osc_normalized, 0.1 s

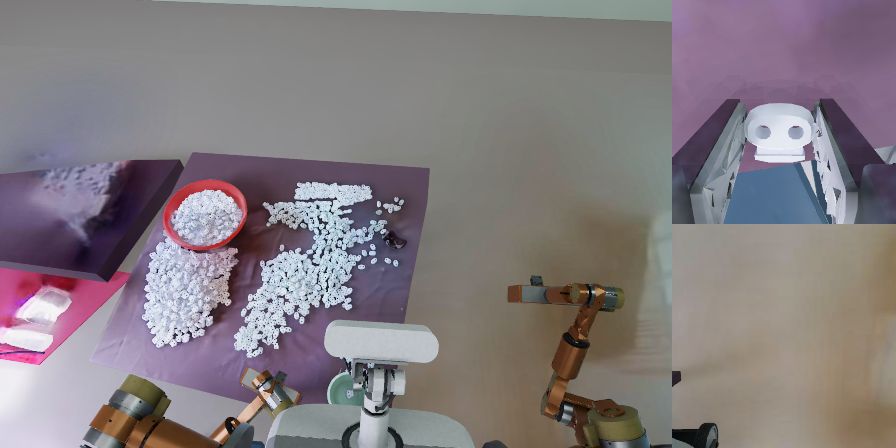R 427 -465 163, 29 -1 -96, -1 -100 0, 84. L 139 230 36, 0 0 -100, -37 -93 0, 21. Camera 6 54 1358, 46 3 -89, 6 -100 0

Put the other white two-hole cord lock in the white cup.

[0.000, 0.000, 0.000, 0.000, 0.000, 0.000, -0.99, 0.004, -0.004, 0.036, 0.000, 0.000, 0.000, 0.72]
